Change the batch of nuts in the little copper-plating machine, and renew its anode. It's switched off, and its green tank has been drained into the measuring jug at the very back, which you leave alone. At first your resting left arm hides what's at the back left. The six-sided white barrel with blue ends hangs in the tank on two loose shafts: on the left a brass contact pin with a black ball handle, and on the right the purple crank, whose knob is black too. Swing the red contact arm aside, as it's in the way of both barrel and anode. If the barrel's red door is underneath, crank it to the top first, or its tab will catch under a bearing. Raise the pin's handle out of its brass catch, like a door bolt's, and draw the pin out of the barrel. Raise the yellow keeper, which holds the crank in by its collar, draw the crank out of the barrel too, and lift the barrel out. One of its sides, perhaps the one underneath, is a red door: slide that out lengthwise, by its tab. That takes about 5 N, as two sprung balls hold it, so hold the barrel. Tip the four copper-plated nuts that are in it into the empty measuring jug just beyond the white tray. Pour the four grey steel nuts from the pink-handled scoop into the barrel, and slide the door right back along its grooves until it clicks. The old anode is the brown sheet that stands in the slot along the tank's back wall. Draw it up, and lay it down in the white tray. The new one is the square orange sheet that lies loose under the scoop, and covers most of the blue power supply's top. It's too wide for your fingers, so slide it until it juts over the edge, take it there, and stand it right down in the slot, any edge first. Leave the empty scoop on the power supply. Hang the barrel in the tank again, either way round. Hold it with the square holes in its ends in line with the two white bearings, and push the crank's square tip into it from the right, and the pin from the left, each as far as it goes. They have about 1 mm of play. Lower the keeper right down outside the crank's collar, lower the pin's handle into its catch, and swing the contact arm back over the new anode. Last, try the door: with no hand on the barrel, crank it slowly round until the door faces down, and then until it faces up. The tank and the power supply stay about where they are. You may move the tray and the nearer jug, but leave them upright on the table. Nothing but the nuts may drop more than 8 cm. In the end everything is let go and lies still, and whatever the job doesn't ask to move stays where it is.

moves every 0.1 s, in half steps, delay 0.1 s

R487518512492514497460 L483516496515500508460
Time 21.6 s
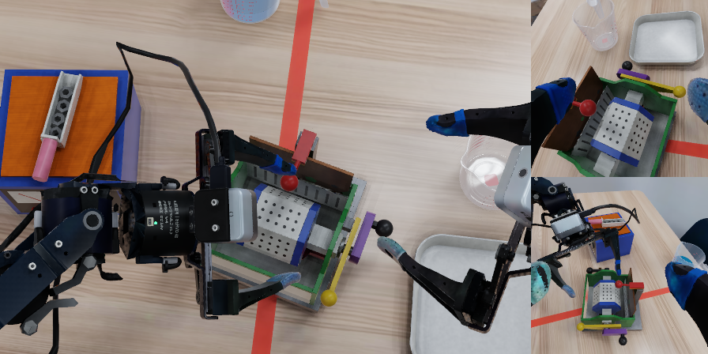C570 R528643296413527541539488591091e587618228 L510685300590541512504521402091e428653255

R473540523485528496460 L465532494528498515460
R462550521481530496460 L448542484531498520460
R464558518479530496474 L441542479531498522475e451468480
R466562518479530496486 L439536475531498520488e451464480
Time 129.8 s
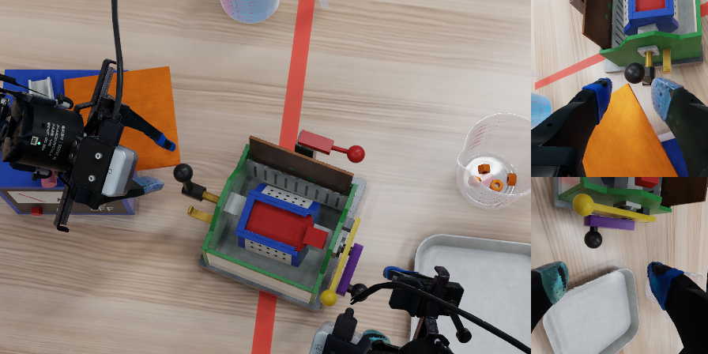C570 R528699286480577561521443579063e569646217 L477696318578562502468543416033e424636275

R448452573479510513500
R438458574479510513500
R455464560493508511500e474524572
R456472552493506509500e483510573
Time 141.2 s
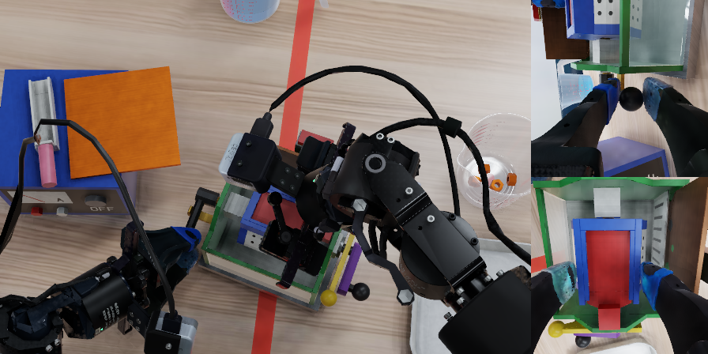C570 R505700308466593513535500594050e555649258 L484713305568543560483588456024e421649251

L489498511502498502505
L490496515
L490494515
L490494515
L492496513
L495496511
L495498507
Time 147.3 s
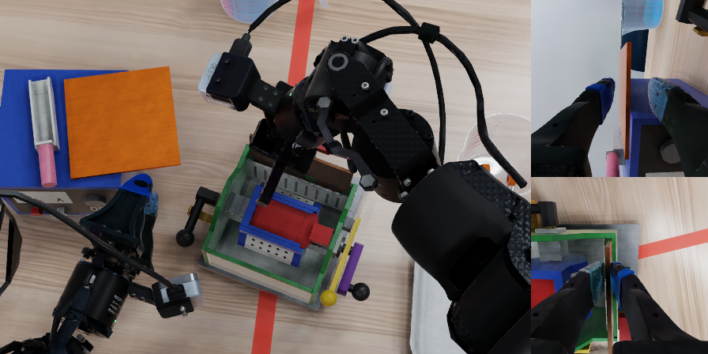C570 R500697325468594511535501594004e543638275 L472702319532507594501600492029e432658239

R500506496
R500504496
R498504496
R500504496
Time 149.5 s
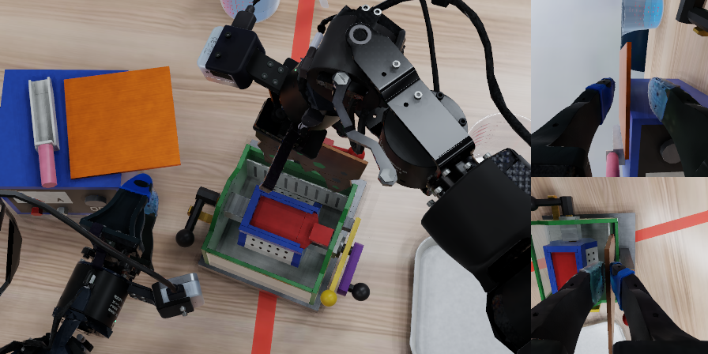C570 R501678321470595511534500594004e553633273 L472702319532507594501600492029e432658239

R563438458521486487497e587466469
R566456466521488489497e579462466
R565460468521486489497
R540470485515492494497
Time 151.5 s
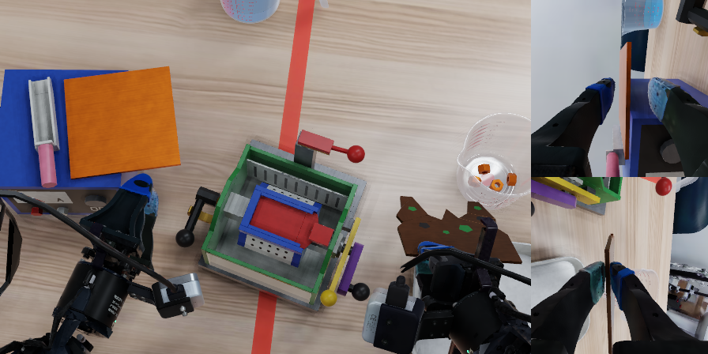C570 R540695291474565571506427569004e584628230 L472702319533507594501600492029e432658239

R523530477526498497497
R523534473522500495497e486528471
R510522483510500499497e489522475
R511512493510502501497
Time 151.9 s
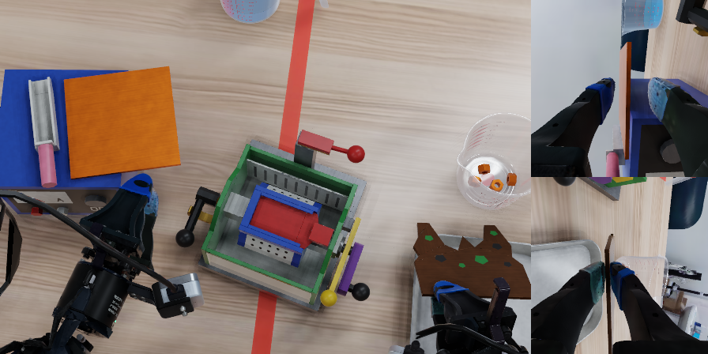C570 R543702285473556578504419559004e582631226 L472702319533507594501600492029e432658239

R512506497516502498497
R513510494514502496497
R509508495510502499497
R510506497508502499497
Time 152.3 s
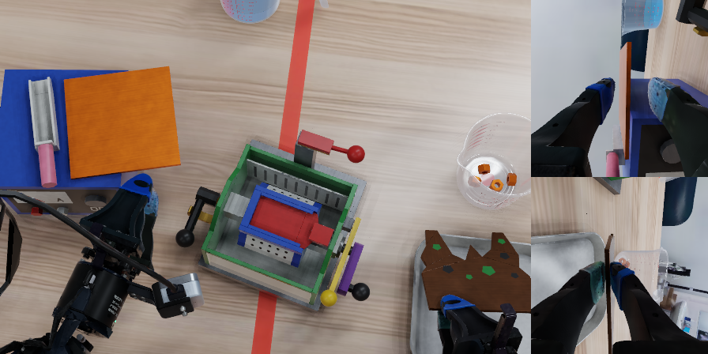C570 R546704284475549583503414551004e581634224 L472702319533507594501600492029e432658239

R506504497510500499497e490514481
R506504499510500499497e487516477
R510504501510504501497
R508502503508502499497
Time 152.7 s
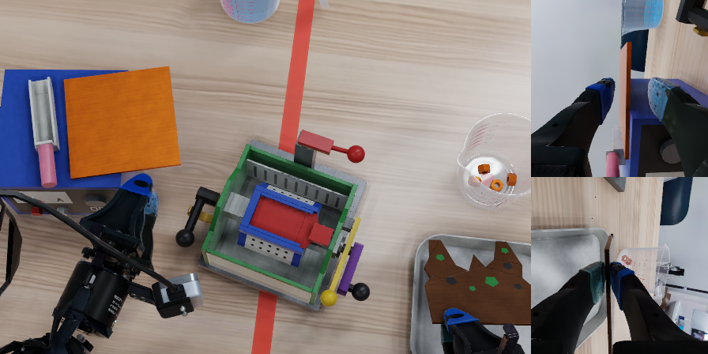C570 R546706281474545585502412547004e579636221 L472702319533507594501600492029e432658239

R505498507
R503492512
R501492512
R501492512
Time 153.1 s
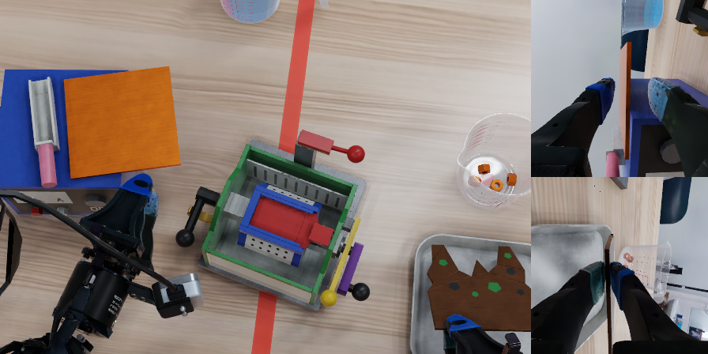C570 R547707280474545585502412547004e579637221 L472702319533507594501600492029e432658239

R502492514
R504492514
R503492512
R501496506
R501496506
R501496506
R500498504
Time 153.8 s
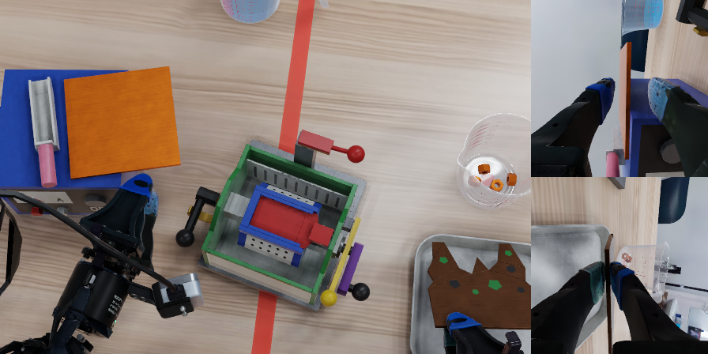C570 R547707281475544586502411546004e578637221 L472702319533507594501600492029e432658239

hold
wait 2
R504512502
R510520501500500502497
R512522501
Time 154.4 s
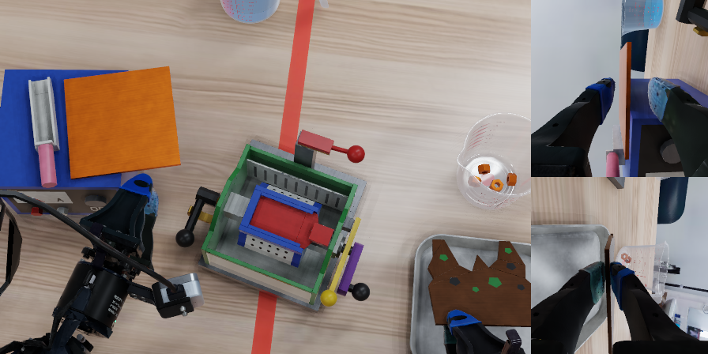C570 R548708281474544586502411546004e578638221 L472702319533507594501600492029e432658239

R506512499
R502510502e486514482
R504512500e481518478
R507520493
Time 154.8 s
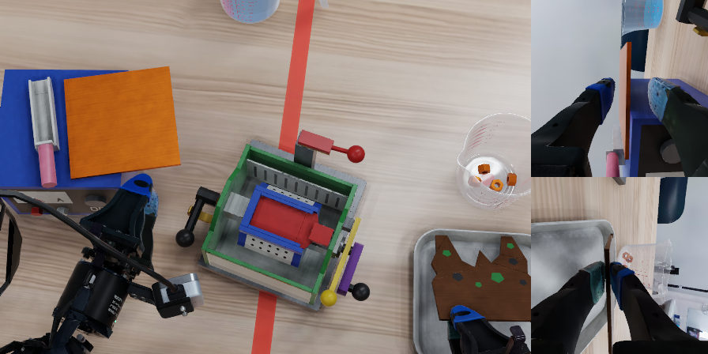C570 R549710283474542587503410544004e576641220 L472702319533507594501600492029e432658239

R503524488
R503520492
R503512494
R501510494498502500523e488508485
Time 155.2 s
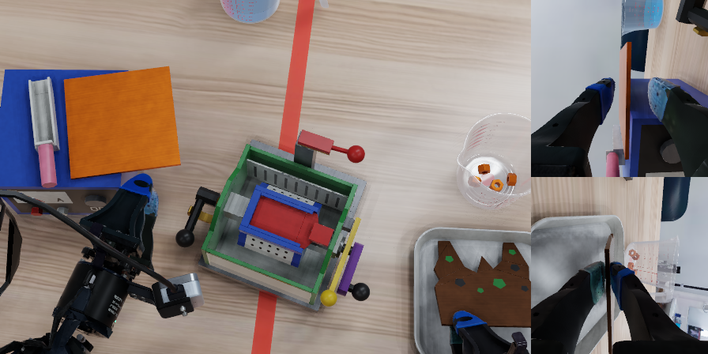C570 R550713282474542587503410544004e573643218 L472702319533507594501600492029e432658239

R502508496498502500523e490506487
R501508490496500502516
R499508488
R501506492
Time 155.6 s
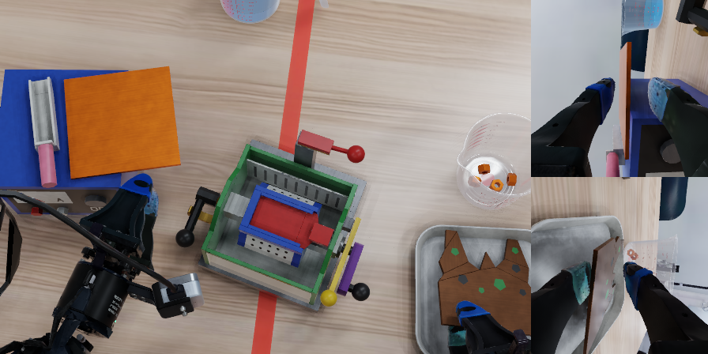C570 R550713283474541587504410543026e572644218 L472702319533507594501600492029e432658239

R499504494
R500502496
hold
hold
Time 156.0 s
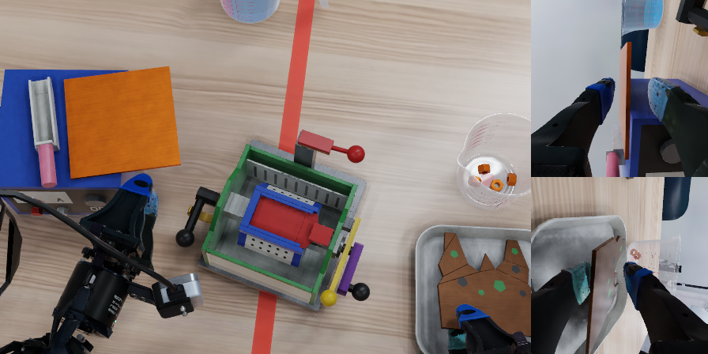C570 R550713282474542587504411545026e572644217 L472702319533507594501600492029e432658239

R500500498500500500526
R500500498500500500526
R500502500500500500515
R500502500
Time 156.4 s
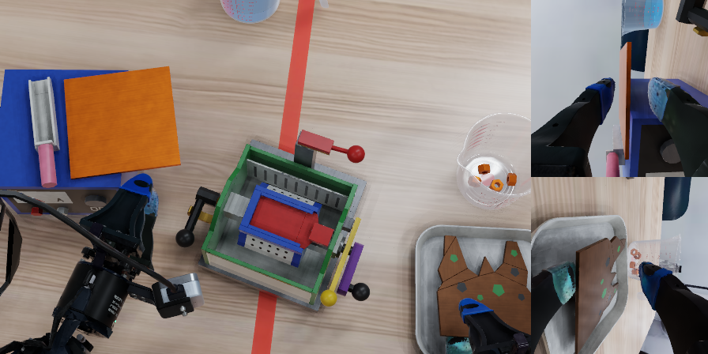C570 R550713282474542587504410544051e573644217 L472702319533507594501600492029e432658239

hold
hold
hold
hold
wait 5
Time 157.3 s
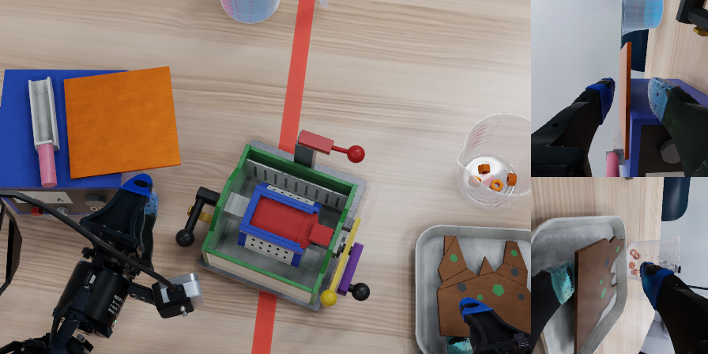C570 R550713282474542587503410544051e573643217 L472702319533507594501600493029e432658240

R498492484 L504498520
R498484470 L507496537498500500500
R497476462 L514494549
R494468466 L518494548
R492474483e498486470 L512498531
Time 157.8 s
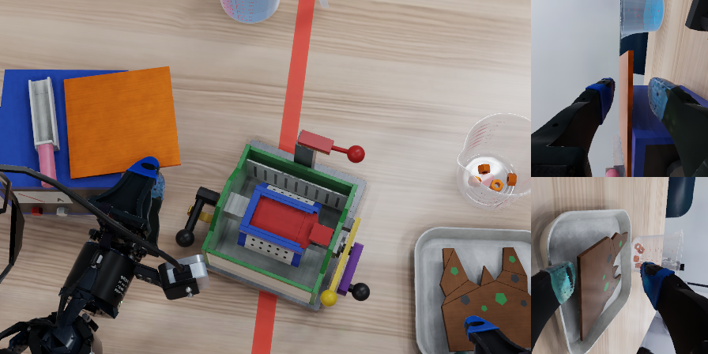C570 R550711275475545586503412547052e574640214 L474702325533508594501600491029e435659243

R495470495e498486470 L504496516500500500472e518508498
R496464500 L501500506500500500472e513506488
R492464501 L496500500500498498487
R498470502 L500508496
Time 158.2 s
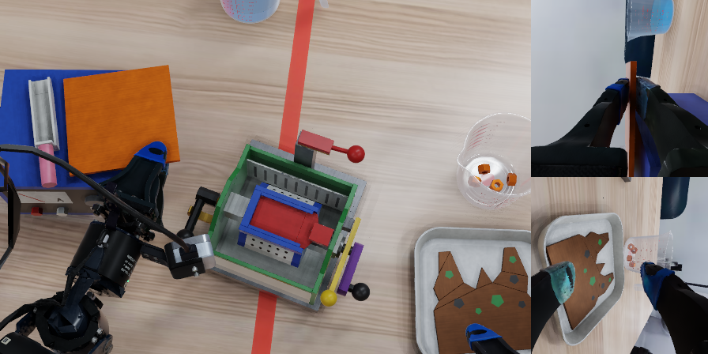C570 R550706274475544586503411546052e575637211 L475700328533505594501600494004e437660244

R498474502 L500508496
R496476502e498490482 L500508496
R496476502e495490478 L500508496
R494474503 L500508498e512506486
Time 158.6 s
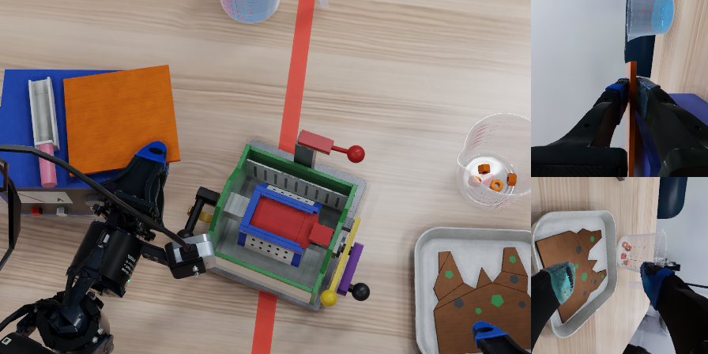C570 R551703274476545586502411546052e577634209 L475700328533505594502600494004e438660244

R492476501 L500506498e514506486
R494482503 L502506498
R498488504 L500506496
R497490504 L500506496
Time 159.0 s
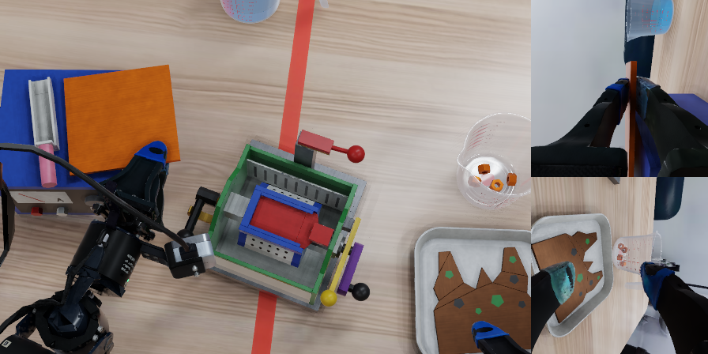C570 R550701274475544586502411546052e577633208 L475700328533506594501600493004e439660243

R497490504e497500492 L500504498
R497490504 L500504498
R494490503 L498504498
R494494501 L498504498
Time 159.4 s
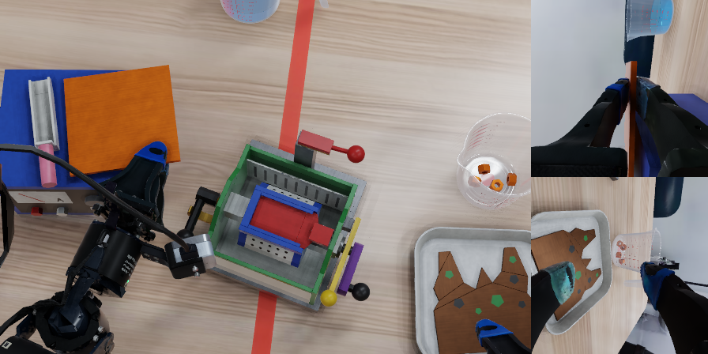C570 R550701274475544586503411546052e577633208 L475700328533506594502600493004e439661242

R496496500 L500504498
hold
hold
hold
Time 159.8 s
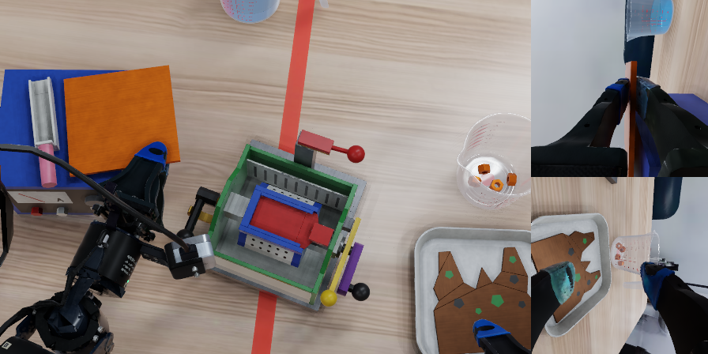C570 R550700274475544586503411546052e577633207 L475700328533506594502600493004e439661242

hold
R497490512493506513476 L498478500504500503497
R493482525487512526476 L498452500511498505497
R493476529485514530486 L508434497516506500497
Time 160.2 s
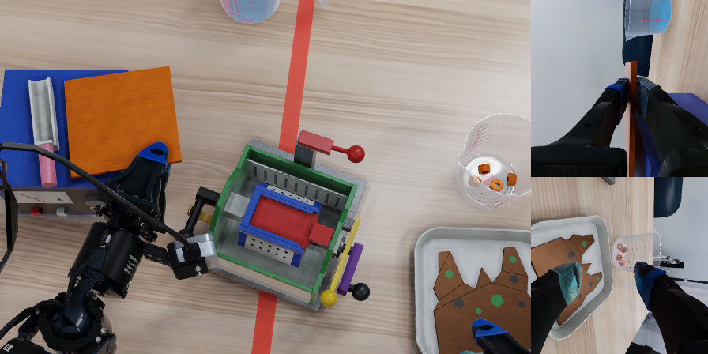C570 R549699276475545586514414550030e577632208 L475700327532509594500600491004e438660241

R495476529485514530500 L517418504519510494497
R495476527487512528500 L537410508518520484497
R495478527487512526500 L555408507515526478497
R498484520492508517500 L539426509514518484497
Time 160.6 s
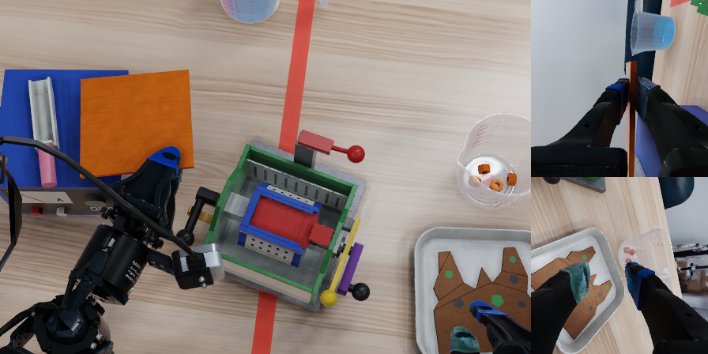C570 R547694281474550583538426556028e579630209 L482693323544508590506599488004e435659238

R499482522492508517500 L542426511516518482497e503502510
R499482524487512524500 L554422510513524478497e506502513
R499482522494508515500 L536426516516514480497
R500482520494508515500 L542424513516516480497
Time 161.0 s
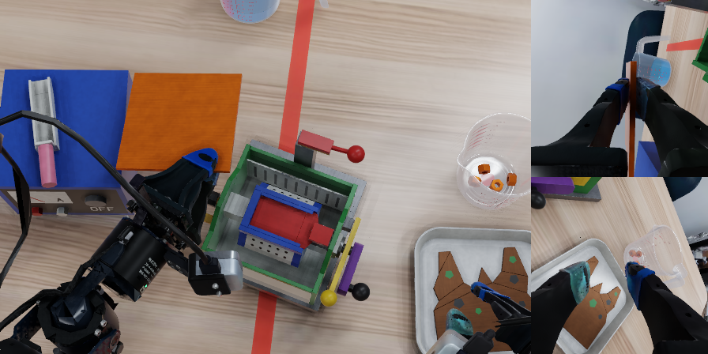C570 R547691285472551582551436557028e580629211 L491687322556505583514598484004e435659239

R498484520487512524500 L555426507511522476497
R500484520492508517500 L546426511516516480497
R501482522492508517500 L546430513516516480497
R499482522487514524500 L559432509511522474497
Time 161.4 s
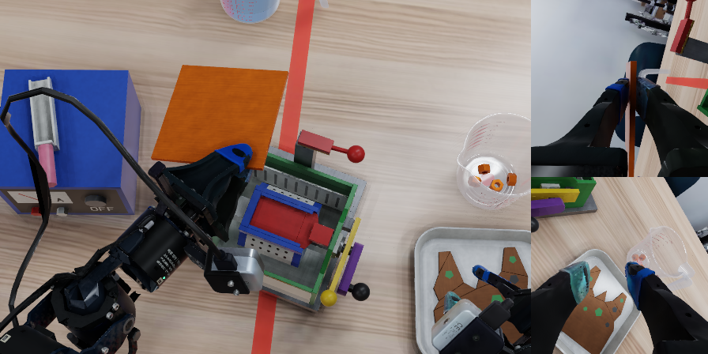C570 R546688287470554579564450558028e580629211 L501683320567502574522595478004e437660242

R500482520494508515500 L542438513514514480497
R498484518492508517500 L544438513516512480497
R499482522487514524500 L555440507513520476497
R500482520494508515500 L544442511514514480497
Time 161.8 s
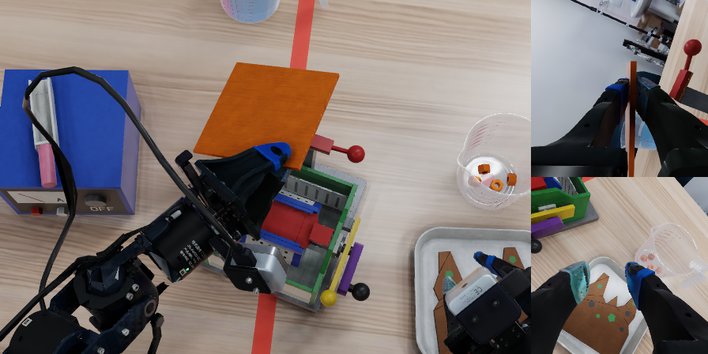C570 R546685291469555577576466555028e580629212 L512679318577495564531591471004e441661245

R498482520494508517500 L544442513514514480497
R496484521487514526500 L556444509511520476497
R498484520492508517500 L542446513514512482497
R498484520492508517500 L516450518517500488497
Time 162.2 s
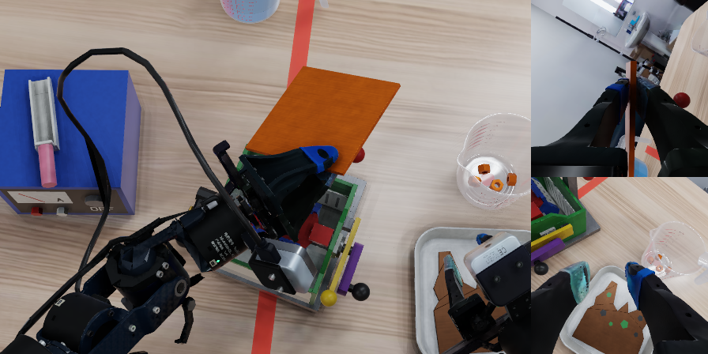C570 R545682295466555576583480552028e580630213 L522677316583488554535586464004e445661249

R501484522487514526500 L498458518515496492497
R499478528485516530500 L494460517515496494497
R499478528485516528500 L494460517518496496497
R498476531487516528500 L494460517518496496497
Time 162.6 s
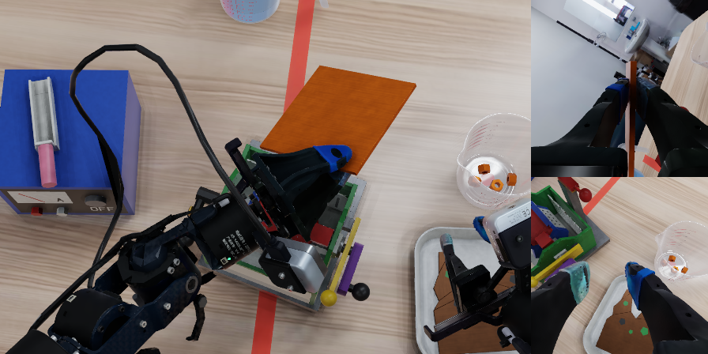C570 R544678299462557573590504543028e580632215 L522675317583486554537586466004e447662251

R498476531487516530500 L495472513512498497497
R498478531485516530500 L497484506508498497497
R500478530485518530500 L498490504
R498478531487518530500 L498496502
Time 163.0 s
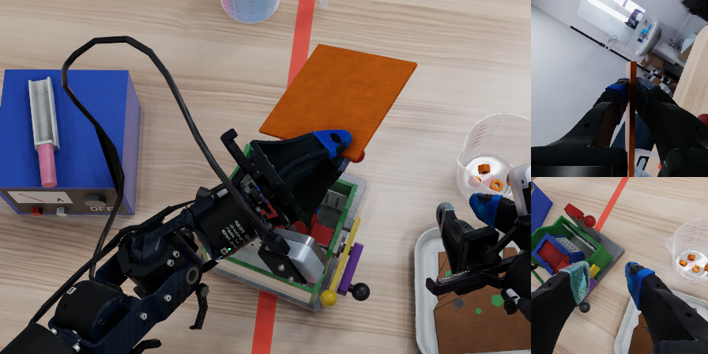C570 R544673304458556571591529531028e578636218 L522671318582481554540587470004e447661251

R498480531485518530500
R495482529485516530500
R494482531485516530500e468544520
R494482531485516530500e462550523
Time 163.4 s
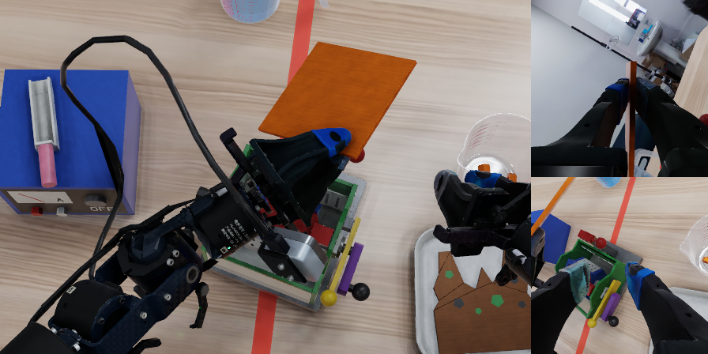C570 R543671310455556570585549516028e575641222 L522671318582481555540587471004e447661251

R490478533488518534500
R490478533486518532500
R492480533485518530500
R490480533488516532500e458538533 Le493496507
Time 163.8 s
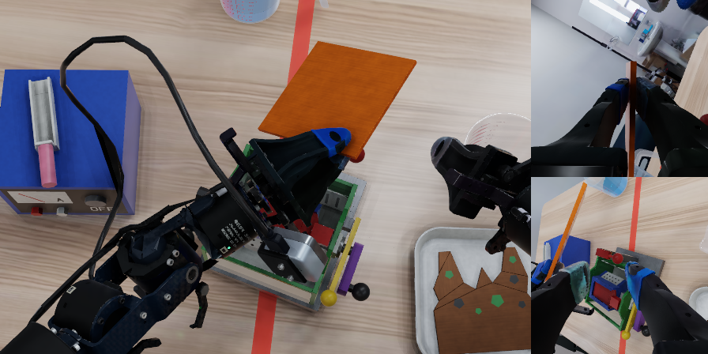C570 R542667316452552571573568499028e569649227 L522671318582481554540587471004e447661252

R488484532486516532500e448542536 Le493496507
R486482534488516532500
R485482528491512527500
R488486522492510521500
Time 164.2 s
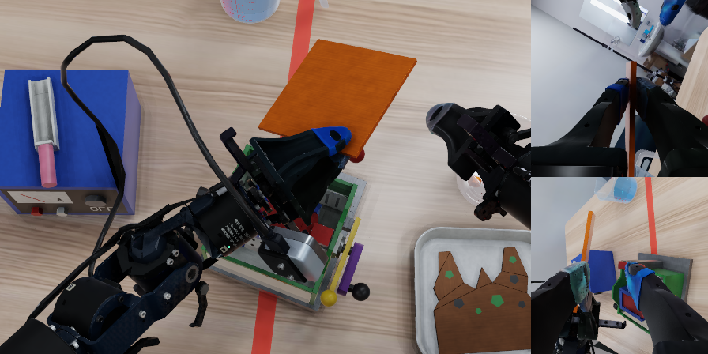C570 R541665321450549571557581485028e562654232 L522671318582481554540587472004e446661252

R493492513495506513500e466518520
R495494511497504510500e460520521
R492492515496506515500
R490492515494506515500
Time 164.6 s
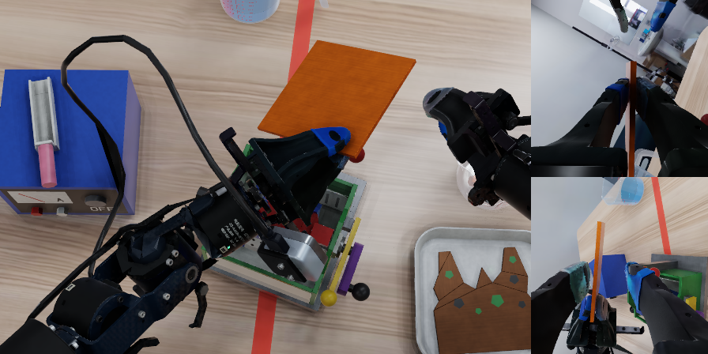C570 R540664324449548572549585479028e557657236 L522671318582481555540587471004e446661252

R492492515494506515500
R492492515494506515500e463512525
R495494511497502508500e468510520
R493492507501500506500
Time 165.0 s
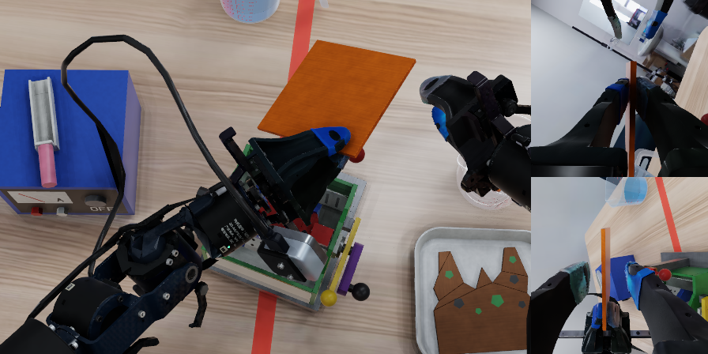C570 R539664326448547572541587474028e553658239 L522671319582481555540587471004e446661252

R498496502
hold
hold
hold
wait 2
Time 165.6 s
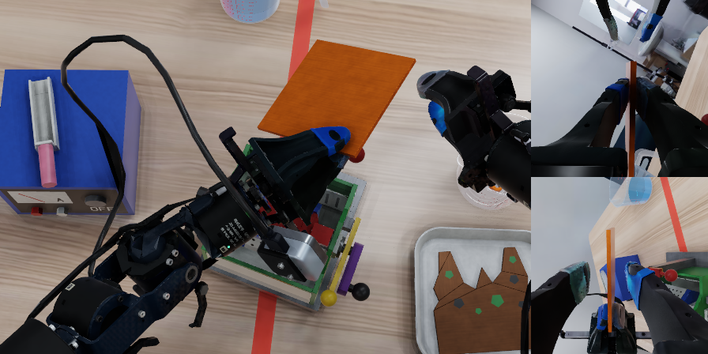C570 R538663326448546572541587474028e551658240 L522671319582481555540587471004e446661252

hold
R489508511
R480514521
R474514521
R482508514e468506518
